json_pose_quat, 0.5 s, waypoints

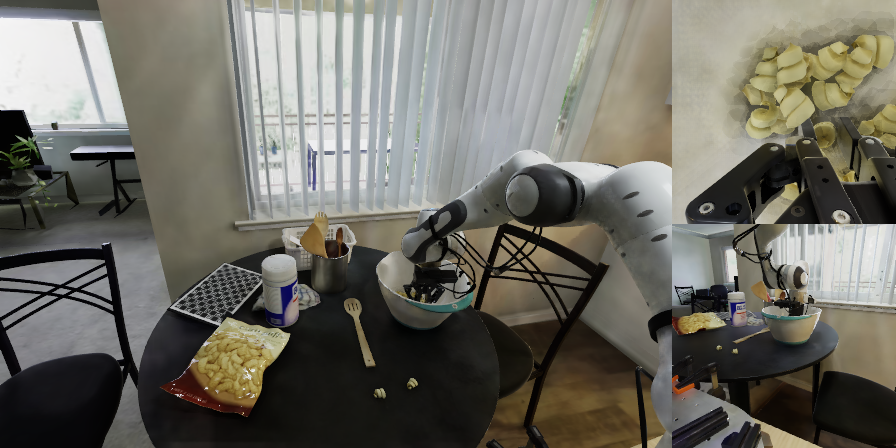R 657 -10 24, -13 4 -99, 25 97 0, 23. Camera -89 521 736, 87 -26 -42, -28 -96 2
{"arm": {"position": [0.657, -0.010, 0.024], "rotation": [0.067, -0.125, -0.990, -0.009], "gripper": 0.023}}

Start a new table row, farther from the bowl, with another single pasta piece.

{"arm": {"position": [0.654, -0.009, 0.063], "rotation": [0.069, -0.126, -0.990, -0.011], "gripper": 0.003}}
